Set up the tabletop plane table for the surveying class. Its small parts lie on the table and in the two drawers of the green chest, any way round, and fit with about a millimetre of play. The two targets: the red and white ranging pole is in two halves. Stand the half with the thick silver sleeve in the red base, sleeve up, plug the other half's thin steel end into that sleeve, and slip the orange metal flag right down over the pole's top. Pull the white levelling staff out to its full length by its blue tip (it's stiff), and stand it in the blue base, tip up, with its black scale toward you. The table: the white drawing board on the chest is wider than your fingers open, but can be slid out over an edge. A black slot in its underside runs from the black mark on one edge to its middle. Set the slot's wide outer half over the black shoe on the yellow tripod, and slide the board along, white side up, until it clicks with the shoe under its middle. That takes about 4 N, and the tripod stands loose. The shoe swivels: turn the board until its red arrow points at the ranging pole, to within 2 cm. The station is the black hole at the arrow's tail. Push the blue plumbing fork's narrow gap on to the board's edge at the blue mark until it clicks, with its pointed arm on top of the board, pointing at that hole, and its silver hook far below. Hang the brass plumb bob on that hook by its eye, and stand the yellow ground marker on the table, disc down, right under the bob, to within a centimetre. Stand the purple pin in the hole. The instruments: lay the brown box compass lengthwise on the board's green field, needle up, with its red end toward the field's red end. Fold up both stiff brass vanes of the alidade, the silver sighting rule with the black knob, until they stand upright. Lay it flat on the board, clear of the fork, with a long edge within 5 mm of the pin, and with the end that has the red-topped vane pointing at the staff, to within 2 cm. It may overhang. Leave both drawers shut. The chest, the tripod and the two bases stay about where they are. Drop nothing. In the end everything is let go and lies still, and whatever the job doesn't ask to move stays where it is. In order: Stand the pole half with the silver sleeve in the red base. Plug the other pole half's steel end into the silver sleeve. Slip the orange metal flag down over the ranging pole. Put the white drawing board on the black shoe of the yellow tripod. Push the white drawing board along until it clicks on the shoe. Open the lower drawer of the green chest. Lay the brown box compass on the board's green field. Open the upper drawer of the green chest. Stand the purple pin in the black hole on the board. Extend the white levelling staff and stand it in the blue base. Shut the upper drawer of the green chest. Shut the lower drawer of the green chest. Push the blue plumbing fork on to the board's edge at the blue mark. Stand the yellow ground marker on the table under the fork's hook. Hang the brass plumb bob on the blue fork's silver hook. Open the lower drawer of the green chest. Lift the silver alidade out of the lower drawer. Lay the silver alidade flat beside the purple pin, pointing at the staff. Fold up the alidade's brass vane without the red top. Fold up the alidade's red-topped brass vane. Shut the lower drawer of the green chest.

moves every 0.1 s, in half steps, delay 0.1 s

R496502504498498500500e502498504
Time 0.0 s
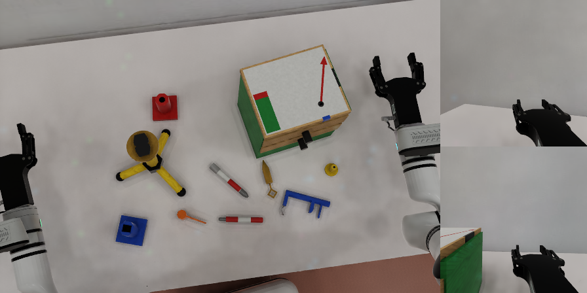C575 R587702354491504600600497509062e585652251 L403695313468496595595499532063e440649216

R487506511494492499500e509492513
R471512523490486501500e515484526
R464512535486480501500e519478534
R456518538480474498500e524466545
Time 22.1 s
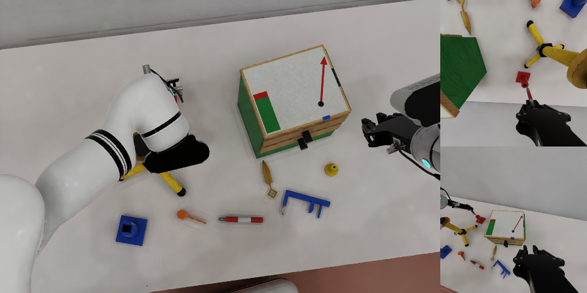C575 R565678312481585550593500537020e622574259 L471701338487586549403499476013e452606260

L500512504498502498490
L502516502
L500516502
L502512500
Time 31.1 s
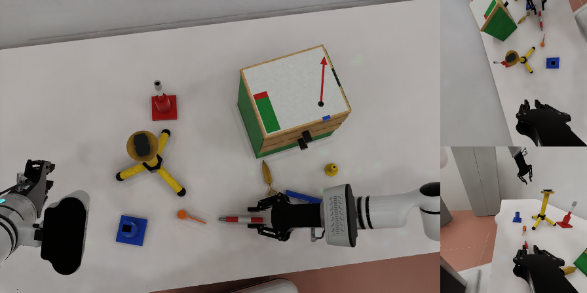C575 R516722277413549502502500600025e609637255 L431679288494586551484550415022e397588215

L481494474503482488500
L479498472501484490500
L482498478501488492500
L489500485501492494500
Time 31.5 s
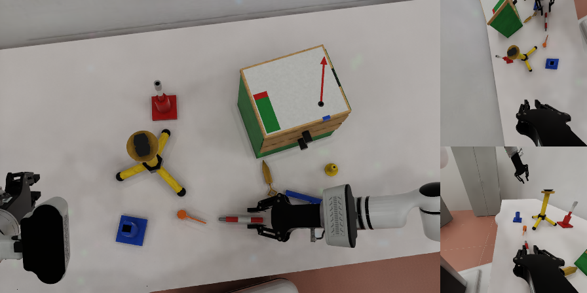C575 R516722276413549501502500600025e609637255 L427677284495585553498553415022e396586208

L493500485500494496500
L493498489501494494500
L491500487501492494500
L489500487501492494500
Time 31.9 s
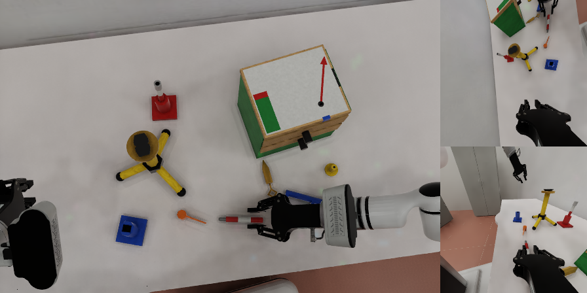C575 R516722276413549501502500600025e609637255 L425677282495585553504553415022e396584204

L491498487501494494500
L495498491
L499502494
L504502496
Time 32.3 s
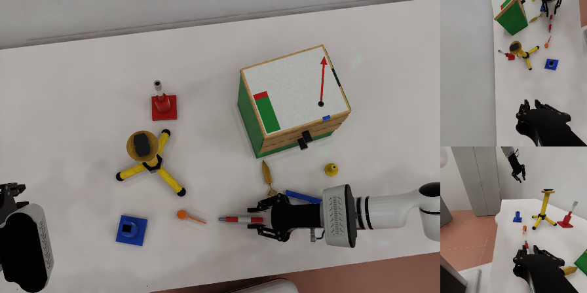C575 R516722276413549501502500600025e609637255 L424677280495585553507553416022e396583201

L504500498
L504500498
L504500498
hold
hold
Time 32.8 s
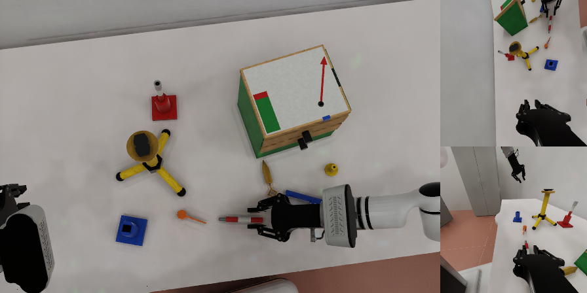C575 R516722276413549501502500600025e609637256 L424677280496585553507553416022e396583201

hold
R494508501
R490516501
R484520500
R482518498
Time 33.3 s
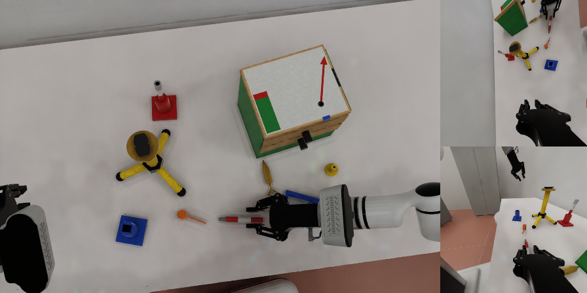C575 R515726277413550502502499600025e607639256 L424677280496585553508553416022e396583201

R482514498
R488508499
R490508499
R490508499
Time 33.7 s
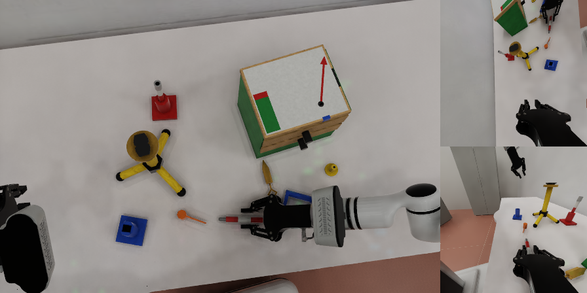C575 R513729277413550502502500600025e603642256 L424677280496585553508553416022e396583201

R488508499
R492504501
R492504501
R492506501
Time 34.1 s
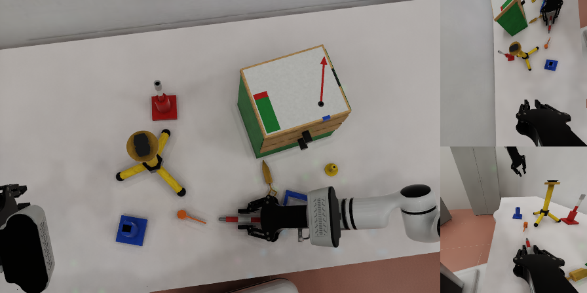C575 R512730277413550501501500600025e600643256 L424677280496585553508553416022e396583201

R494502499
hold
hold
hold
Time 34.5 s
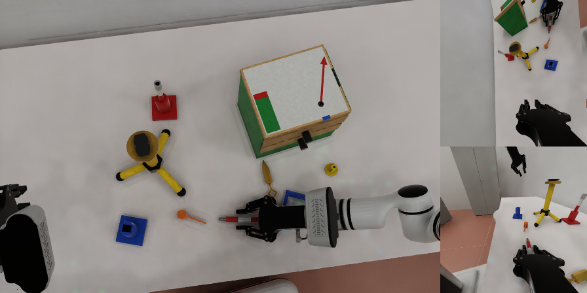C575 R511731277413549501501500600025e599644255 L424677280496585553508553416022e396583201

R500500502500502502475
R500500502500502502475
R498498500500502500486
R498498500500500500490
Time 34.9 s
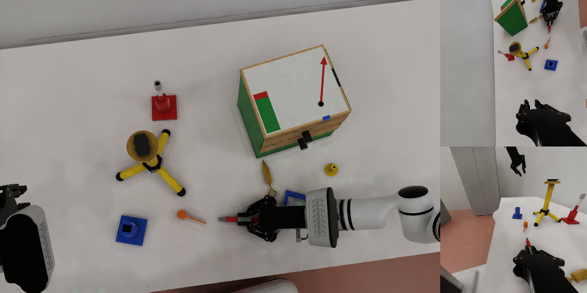C575 R511731277413549502502500600011e599644255 L424677280496585553508553416022e396583201

R502500500500500500490
R502500500500500500490
R498486500
R498476500
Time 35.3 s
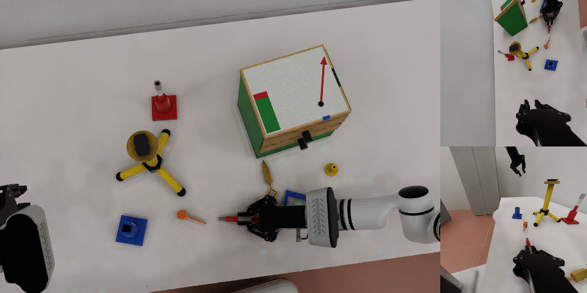C575 R510730277413549502502500600011e601643255 L424677280496585553508553416022e396583201

R502470504496504500490
R503466508492508497490
R498470516482514496490
R496478524475520493490
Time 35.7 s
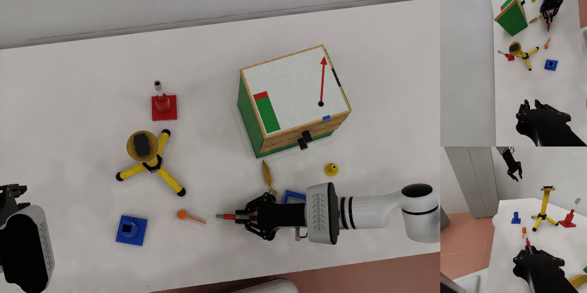C575 R510723278413550503508508599011e605638258 L424677280496585553508553416022e396583201

R491480527475522493490
R489480527474522495490
R491482525472522495490
R489480527472522495490
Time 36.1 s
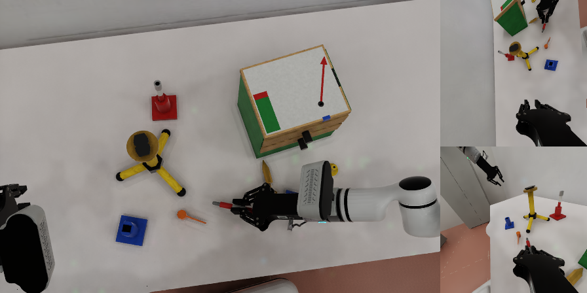C575 R507719283416554507526528592011e607633262 L424677280496585553508553416022e396583201

R489478527474522495490
R489480527474522495490
R490482523474524495490
R489482525476524496490
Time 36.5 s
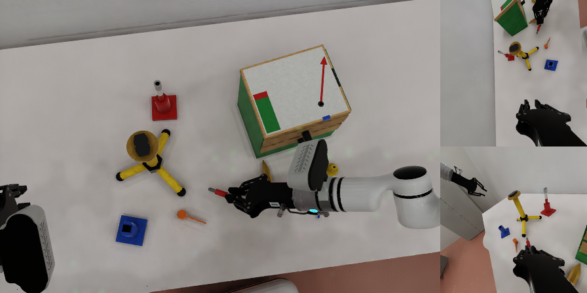C575 R505715288419558510542545579011e606628267 L424677280496585553508553416022e396583201

R490482523474524497490
R489482525474526497490
R490482523474526495490
R488482523474524497490
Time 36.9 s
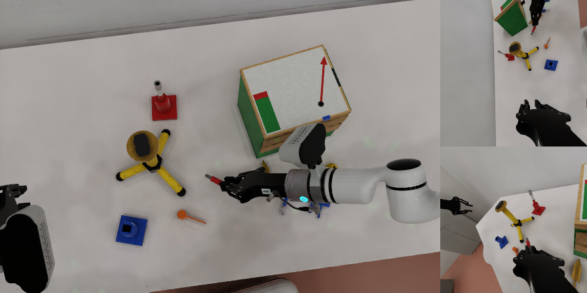C575 R502712293422562513557558558011e605624272 L424677280496585553508553416022e396583201

R489482525476524498490
R489484525476526498490
R488482523476528500490
R488482523478528500490
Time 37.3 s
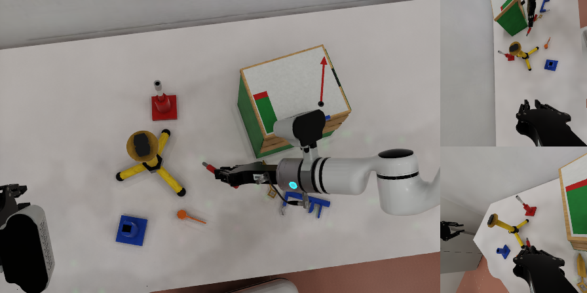C575 R500708298426565516566567534011e602620275 L424677280496585553508553416022e396583201

R488484521476528498490
R488484523476526498490
R486482523478526500490
R488484523478528500490
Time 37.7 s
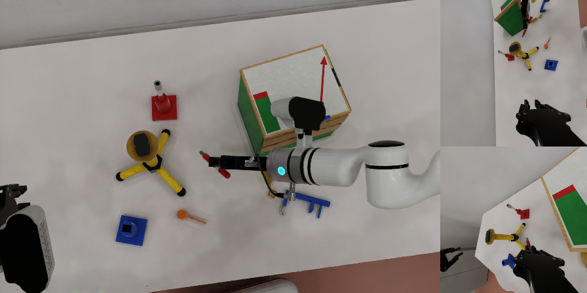C575 R498705303430569520571570507011e600619277 L424677280496585553508553416022e396583201

R488488517478526502490
R489488513484522502490
R491490511488518501490
R496498502492510499490
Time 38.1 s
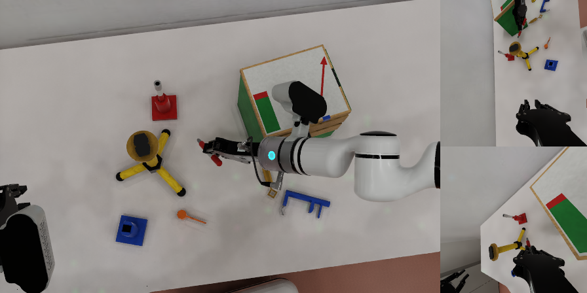C575 R495702306433571522569571486011e598619278 L424677280496585553508553416022e396583201

R496498504492510499490
R493494507490512501490
R491492507488514501490
R493494509488514501490
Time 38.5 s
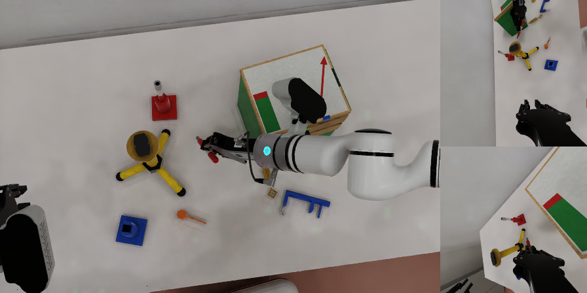C575 R495702308435572523568569475011e597620278 L424677280496585553508553416022e396583201

R496496504494508499490
hold
hold
hold
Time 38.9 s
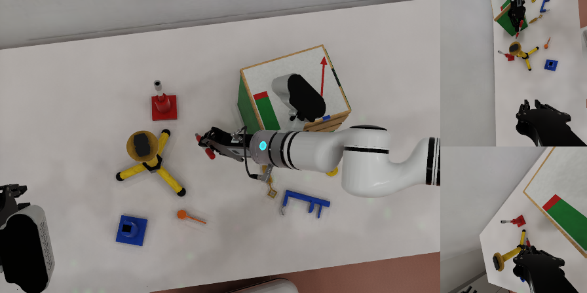C575 R494701309436573524567568471011e596620279 L424677280496585553508553416022e396583201

R493494507490512501490
R488488515482526502490
R484484520482530502490
R484488516482530502490
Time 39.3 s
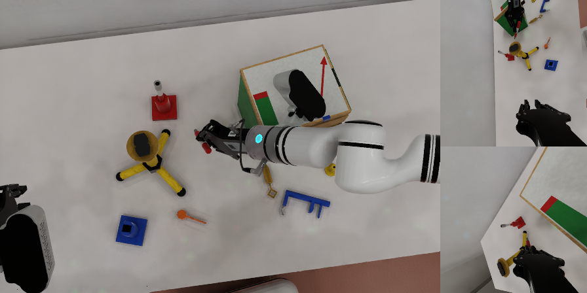C575 R492699312438575526560565453011e594621279 L424677280496585553508553416022e396583201

R484488516479530504490
R486490519480530502490
R486490519482530502490
R482488518482530502490
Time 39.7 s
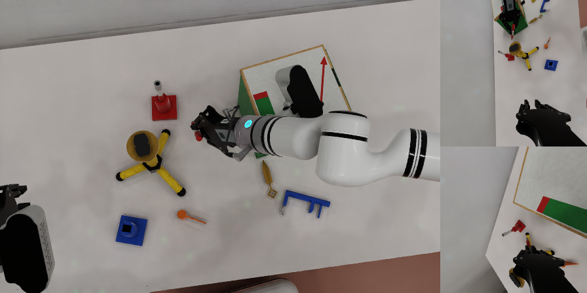C575 R489696315443577528544558432011e589623280 L424677280496585553508553416022e396583201

R486488519482530502490
R484488518483530504490
R484490516483532504490
R484490518483532504490
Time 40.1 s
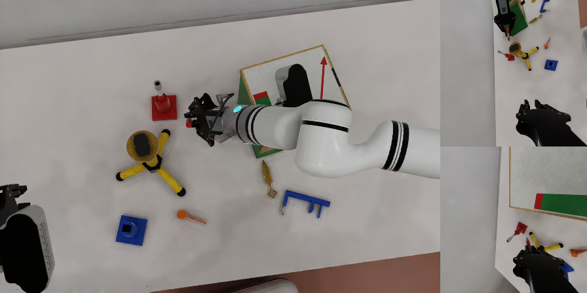C575 R487694320447579531524549416011e582624281 L424677280496585553508553416022e396583201

R484488518485532505490
R486490519485532505490
R484490516485530505490
R484488518483532504490
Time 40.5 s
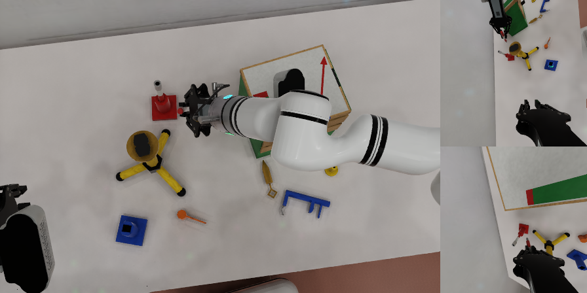C575 R484692324452581534500539408011e575625281 L424677280496585553508553416022e396583201

R482488516485532505490
R482490514487532505490
R482492514487532505490
R484490518487534507490
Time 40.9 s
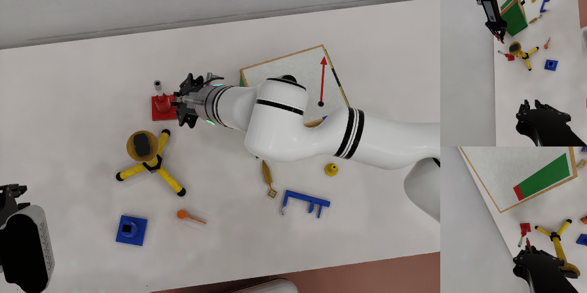C575 R481690327457583536475528407011e567624282 L424677280496585553508553416022e396583201

R482488516487534507490
R484490516487532505490
R482490516489532505490
R482490516489534507490
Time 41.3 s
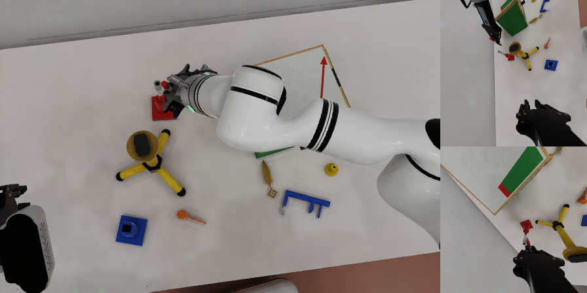C575 R478688331463584539451517415011e558621281 L424677280496585553508553416022e396583201

R480490514489534507490
R482490514491534507490
R482490514491532507490
R485490512491530507490
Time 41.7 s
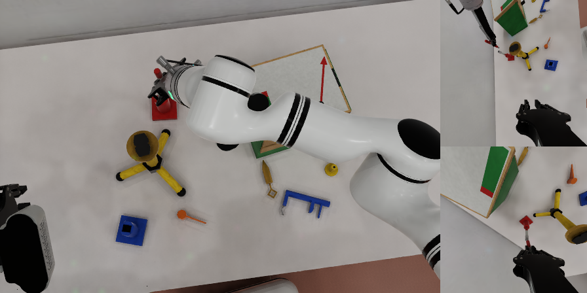C575 R475686335467585541430507429011e550618280 L424677280496585553508553416022e396583201

R489492507496520504490
R489496507496516504490
R491500509494520503490
R489498507496518504490
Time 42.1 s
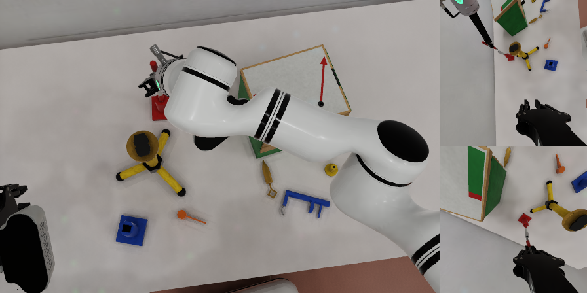C575 R473685337471586542419502441011e544616279 L424677280496585553508553416022e396583201

R490504501498510502490
R494510501
R498514500500502502490e498494502
R498508500e502492504
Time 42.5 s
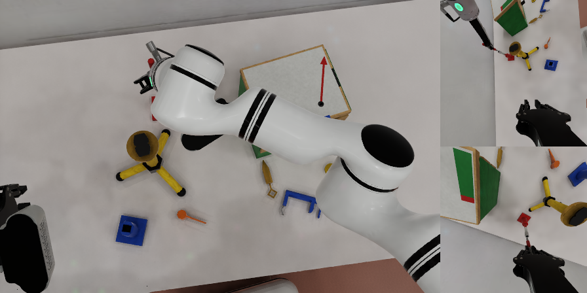C575 R472687337472586543416500445011e541614278 L424677280496585553508553416022e396583201

hold
R500496504
hold
hold
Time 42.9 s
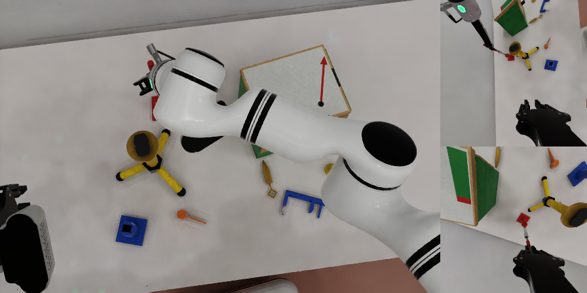C575 R472687337472586543416500445011e541613278 L424677280496585553508553416022e396583201

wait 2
R502500502498502498490
hold
R496502500498500500490
R498508498
R500510500
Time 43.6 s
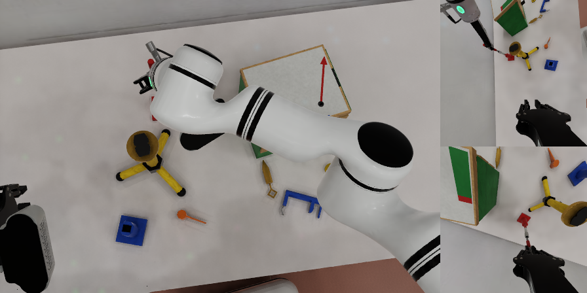C575 R472688338473587542416500446011e540613277 L424677280496585553508553416022e396583201

R500510500
R502510500
R500510500
R502514500e490494497
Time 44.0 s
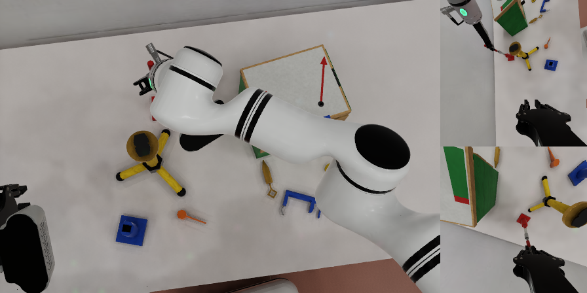C575 R471689338473587542416499446011e539613277 L424677280496585553508553416022e396583201

R502516500
R502506502
R502506502
R502508500
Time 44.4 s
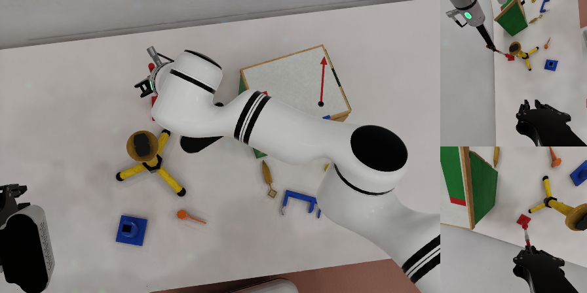C575 R471691337472587542416499446011e539613277 L424677280496585553508553416022e396583201

R504508500
R504508502
R504506502e490492497
R504504500
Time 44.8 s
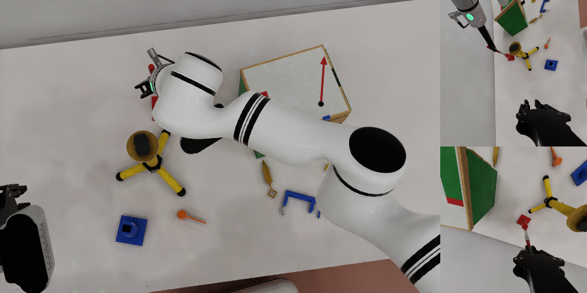C575 R471692338472586542416500445011e539613277 L424677280496585553508553416022e396583201

R500500500500500500490
hold
hold
R504500502
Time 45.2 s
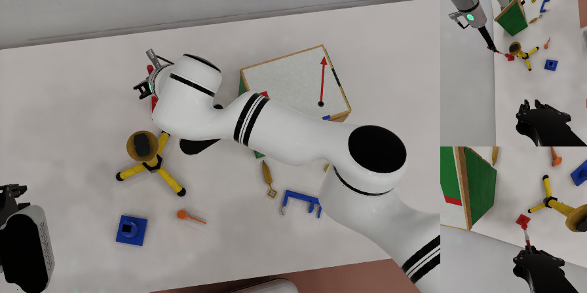C575 R471692337472586542416499445011e539613277 L424677280496585553508553416022e396583201

R504500502
R504500502500500500522
R502500502500500500522
R502500500500500500518
hold
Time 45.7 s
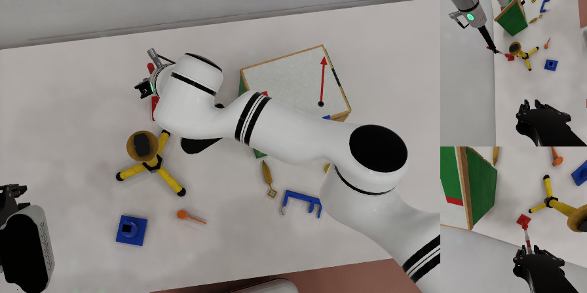C575 R471692338472586542416499445031e539613277 L424677280496585553508553416022e396583201

hold
hold
hold
R502490496
R505482492
